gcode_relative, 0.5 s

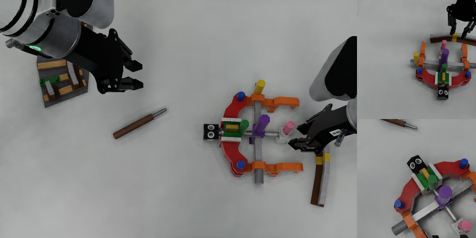R 331 -199 122, 8 34 -94, 83 -55 -13, 28. L 383 79 252, 7 -50 -86, -100 -6 -5, 23. Camera 110 14 790, 35 0 -93, 0 -100 0

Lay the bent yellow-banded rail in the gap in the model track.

T1 G91 G1 X-17.9 Y-24.1 Z-4.1 A-4.7 B1.7 C-19.8 S27.2
T2 G91 G1 X0.0 Y0.0 Z0.0 A0.0 B0.0 C0.0 S23.2
